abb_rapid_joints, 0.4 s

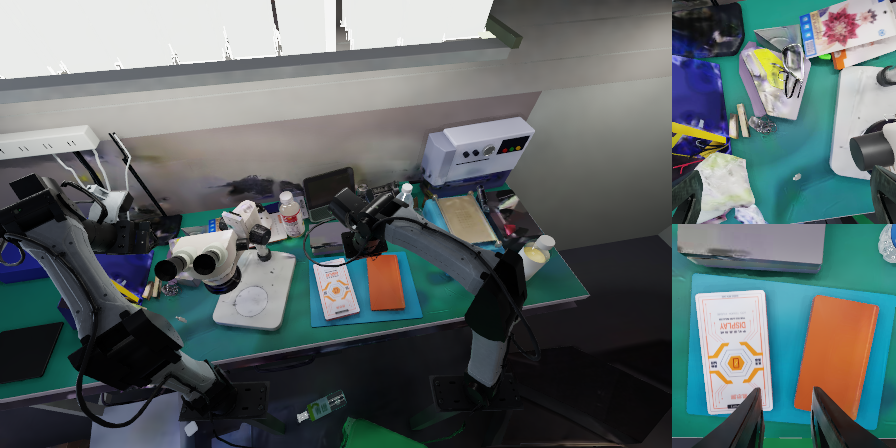R joints 46 107 103 -71 12 34, 310 -41 189, 32 4 -95, 17 -98 1, 31. L joints 41 89 110 -87 18 37, 273 482 316, 49 2 -87, 1 -100 -2, 98. Camera -129 21 862, 62 0 -78, -3 -100 -2
T_ROB_R: MoveAbsJ [45.8,107.1,103.2,-70.8,11.5,34.0], vmax, fine, tool0;
T_ROB_R: g_MoveTo 30.6;
T_ROB_L: MoveAbsJ [41.3,89.4,110.3,-87.3,17.8,37.1], vmax, fine, tool0;
T_ROB_L: g_MoveTo 98.2;

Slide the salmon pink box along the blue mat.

T_ROB_R: MoveAbsJ [48.5,119.8,111.2,-67.5,11.4,36.3], vmax, fine, tool0;
T_ROB_R: g_MoveTo 29.7;
